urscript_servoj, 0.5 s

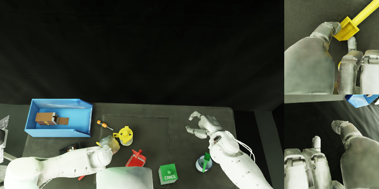R joints 133 -82 -49 110 -65 -7 -13, 479 -270 254, 27 59 -76, -91 41 0, 34, tips -53 -73 197, -51 -115 196, -28 -80 96, -7 -84 89, 10 -90 78. L joints 77 -40 -20 99 -123 20 -29, 414 134 18, 17 33 -93, 89 -46 -1, 25, tips -43 77 194, -42 111 194, -26 77 97, -6 78 93, 13 85 83. Camera 68 -38 1311, 47 0 -88, 1 -100 1
servoj([2.3138, -1.4267, -0.8567, 1.9209, -1.1336, -0.1195, -0.2353]) # right
rq_move(164) # right
set_thumb([-0.053, -0.073, 0.197]) # right
set_index([-0.051, -0.115, 0.196]) # right
set_middle([-0.028, -0.080, 0.096]) # right
set_ring([-0.007, -0.084, 0.089]) # right
set_little([0.010, -0.090, 0.078]) # right
servoj([1.3437, -0.7015, -0.3415, 1.7319, -2.1421, 0.3559, -0.5054]) # left
rq_move(190) # left
set_thumb([-0.043, 0.077, 0.194]) # left
set_index([-0.042, 0.111, 0.194]) # left
set_middle([-0.026, 0.077, 0.097]) # left
set_ring([-0.006, 0.078, 0.093]) # left
set_little([0.013, 0.085, 0.083]) # left

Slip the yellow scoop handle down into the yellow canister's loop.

rq_move(159) # right
set_thumb([-0.053, -0.074, 0.196]) # right
set_index([-0.050, -0.114, 0.196]) # right
servoj([1.3761, -0.7307, -0.3246, 1.7869, -2.1182, 0.3949, -0.5055]) # left
rq_move(223) # left
